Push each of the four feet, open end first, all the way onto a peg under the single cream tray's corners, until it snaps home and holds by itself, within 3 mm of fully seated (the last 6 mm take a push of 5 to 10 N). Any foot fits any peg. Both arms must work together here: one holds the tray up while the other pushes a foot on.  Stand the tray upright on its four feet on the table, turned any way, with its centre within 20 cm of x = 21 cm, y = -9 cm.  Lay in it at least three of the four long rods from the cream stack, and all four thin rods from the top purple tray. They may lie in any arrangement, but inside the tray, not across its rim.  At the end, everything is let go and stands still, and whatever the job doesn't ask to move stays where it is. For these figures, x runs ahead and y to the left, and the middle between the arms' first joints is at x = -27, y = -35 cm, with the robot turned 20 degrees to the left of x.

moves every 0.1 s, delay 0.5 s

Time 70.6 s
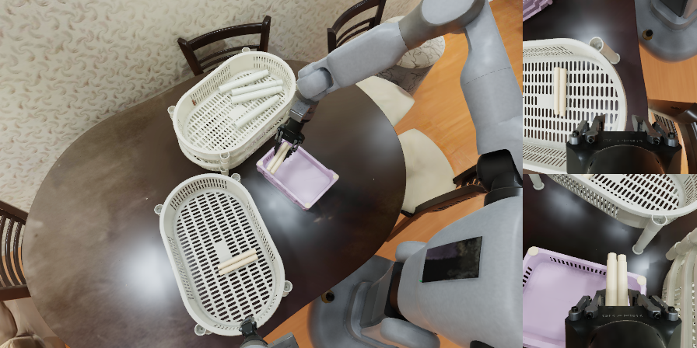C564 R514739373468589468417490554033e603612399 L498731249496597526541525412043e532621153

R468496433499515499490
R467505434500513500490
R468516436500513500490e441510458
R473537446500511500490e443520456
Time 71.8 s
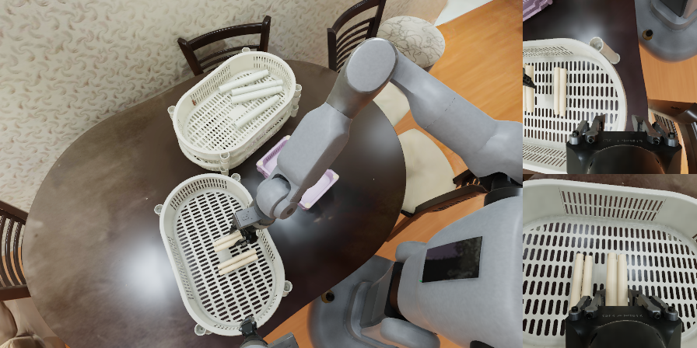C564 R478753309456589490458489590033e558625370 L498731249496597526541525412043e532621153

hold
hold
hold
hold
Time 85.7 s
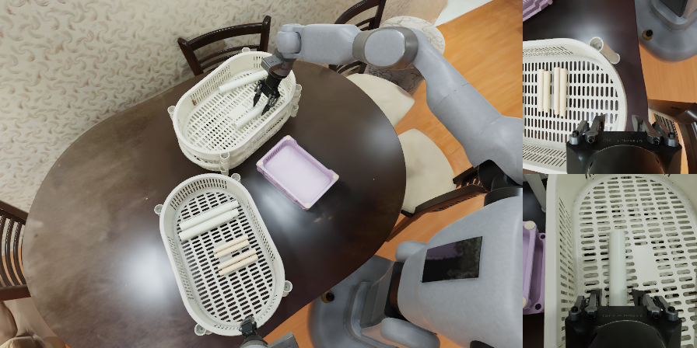C564 R497750433462590480436490576046e583637395 L498731249496597526541525412043e532621153

R501500502500500500472
hold
hold
hold
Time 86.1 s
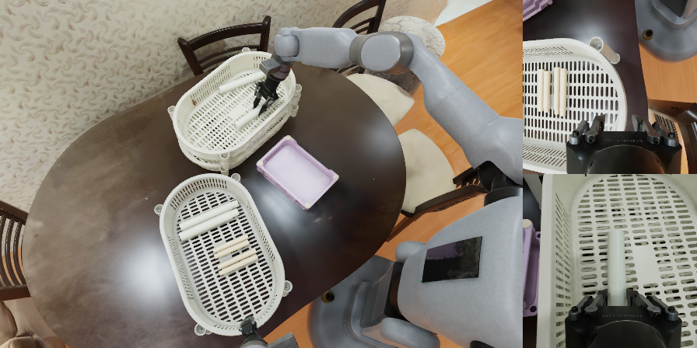C564 R497751432462590480435489575028e582639394 L498731249496597526541525412043e532621153

hold
R500489500
R501477499
R499459492501501500490
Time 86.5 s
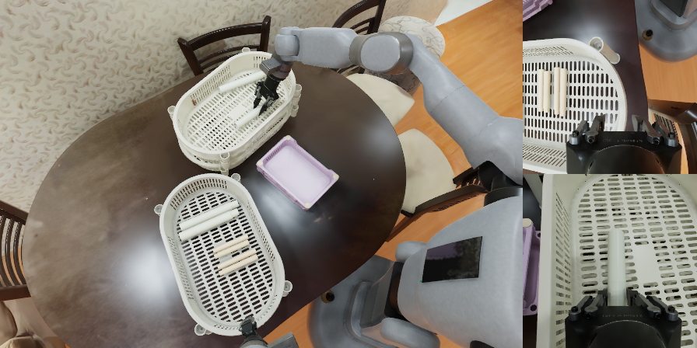C564 R497751433462591480435490575028e583639395 L498731249496597526541525412043e532621153

R497449482
R490450459500502500490
R486457445500503500490
R485471431499502500490
R483481427499502500490
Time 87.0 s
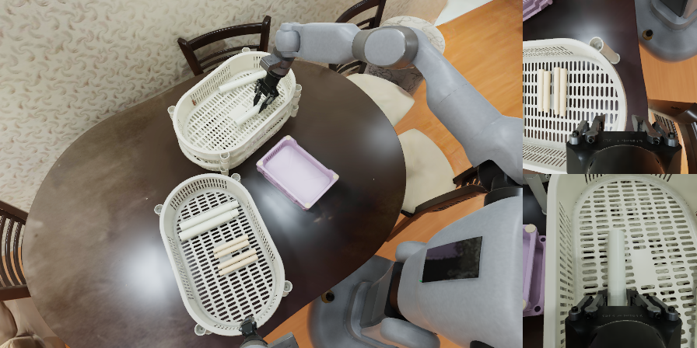C564 R497743432462591481436489576028e585631395 L498731249496597526541525412043e532621153

R484493423499502499490
R482500424499503499490
R483504424499503499490e488495491
R483504425500503500490e484497489
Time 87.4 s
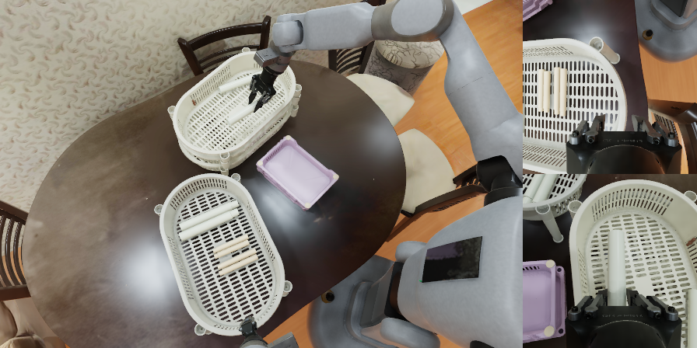C564 R491725414460590484440488579028e590613393 L498731249496597526541525412043e532621153

R483505424500503500490
R485507424500502499490
R484506425500502499490
R484506426500503499490e465494467
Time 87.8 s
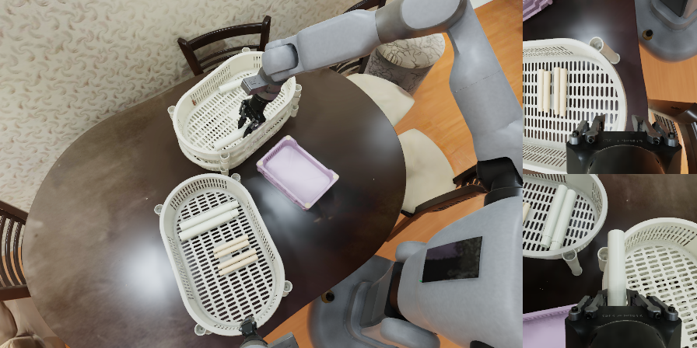C564 R483724385460591486445489583028e587606389 L498731249496597526541525412043e532621153

R484506426500503499490e463495461
R483507429501503500490
R484515433501503500490
R485524436500503499490
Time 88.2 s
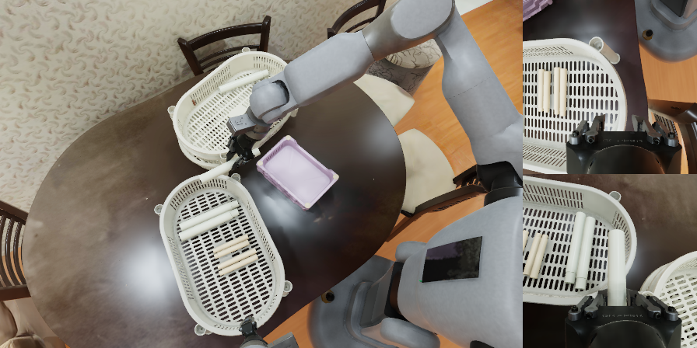C564 R475725355459590488451489587028e577605381 L498731249496597526541525412043e532621153

R491543460
R496557482
R501560500
R502554501
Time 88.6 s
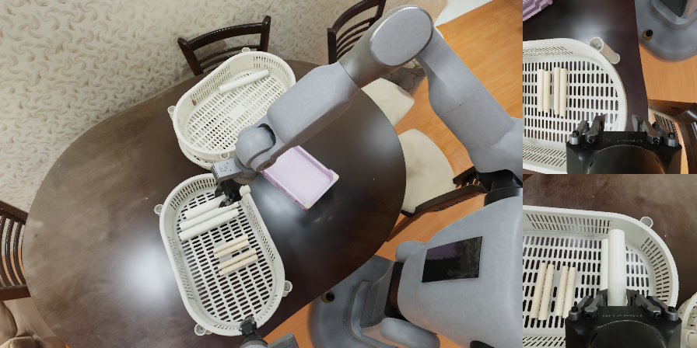C564 R467728326458590491457489590028e563608368 L498731249496597526541525412043e532621153

R500539503e495537505
R501529502e499532508
R500514501500501500514
R500504501501500500513
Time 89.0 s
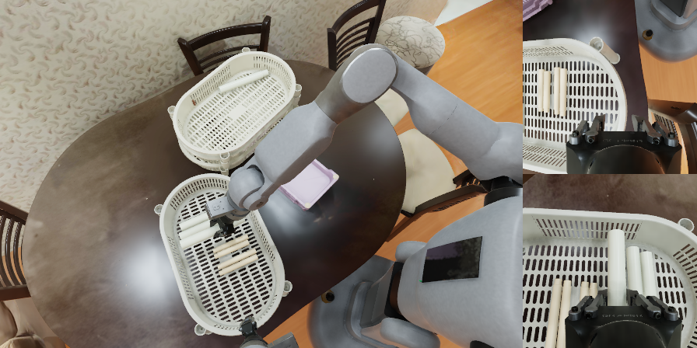C564 R465748314459591490458490590028e554620361 L498731249496597526541525412043e532621153

R500500501501500500511
Re502504504
Re502504504
hold
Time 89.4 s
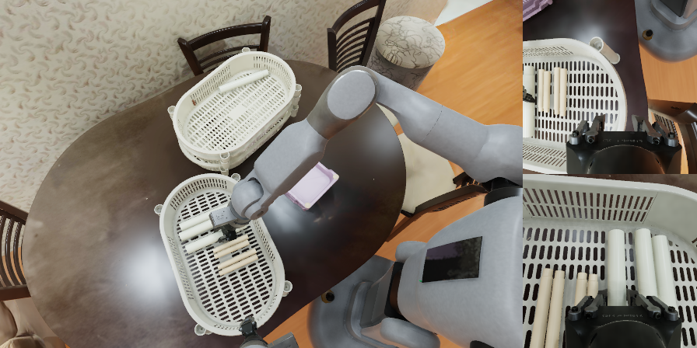C564 R465760315459591491458490590029e551632361 L498731249496597526541525412043e532621153

R501501502
R501500502
hold
hold
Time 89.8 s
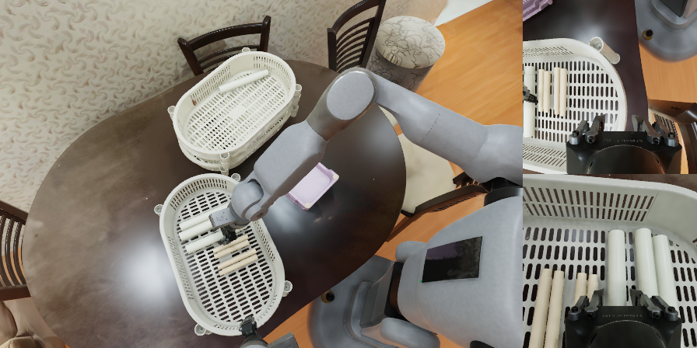C564 R464760315458591491458490590040e551633362 L498731249496597526541525412043e532621153

R502491501
R504483501
R506465501
R510454502
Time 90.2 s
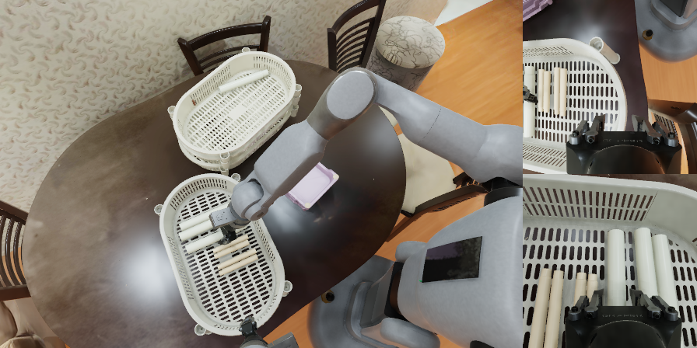C564 R465760315458591492459489590040e552632363 L498731249496597526541525412043e532621153

R509448502
R510448501
R508460500
R506472500
R505488501
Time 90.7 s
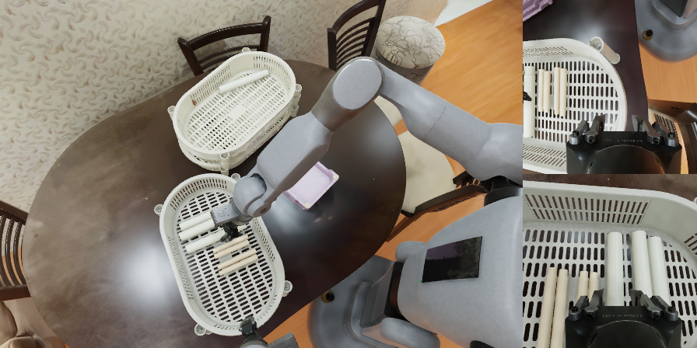C564 R467748316459591492459489590040e555625365 L498731249496597526541525412043e532621153

R501495500e501491497
Re500494496
hold
hold
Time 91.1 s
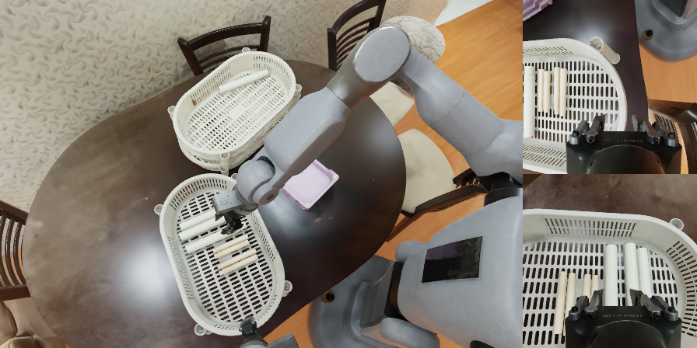C564 R471732316459591492458489590040e560614369 L498731249496597526541525412043e532621153

hold
hold
hold
hold
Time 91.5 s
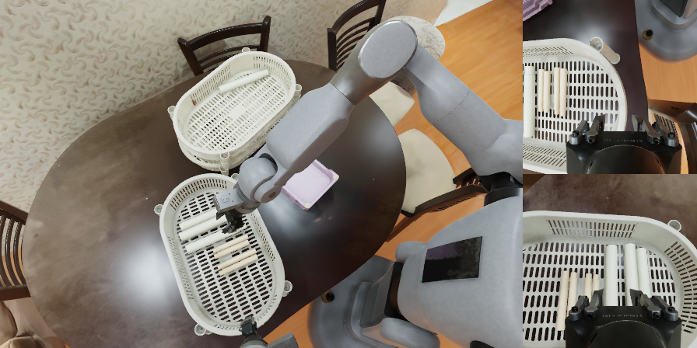C564 R471731316459591492458489590040e561611368 L498731249496597526541525412043e532621153

hold
hold
hold
hold
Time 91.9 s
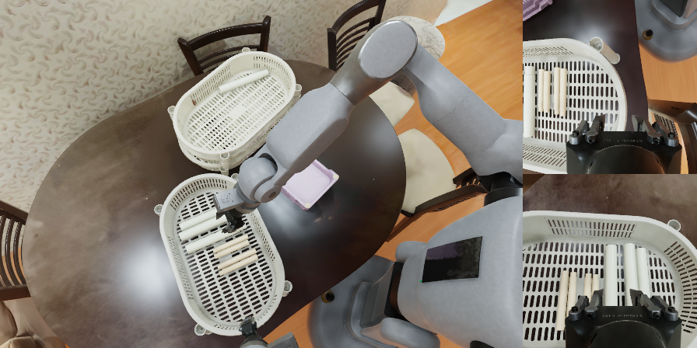C564 R471731316459591492458489590040e561611368 L498731249496597526541525412043e532621153

hold
hold
hold
hold
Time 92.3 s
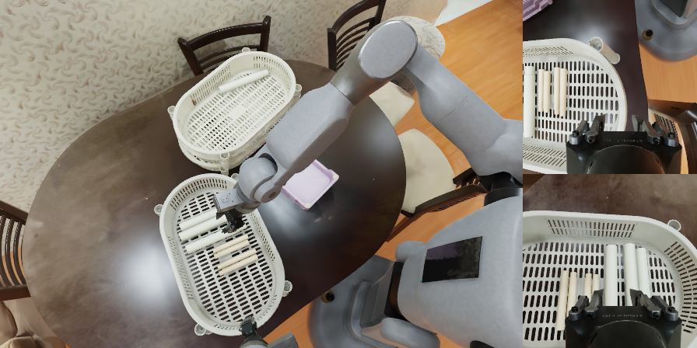C564 R471731316459591492458489590040e561611368 L498731249496597526541525412043e532621153

done
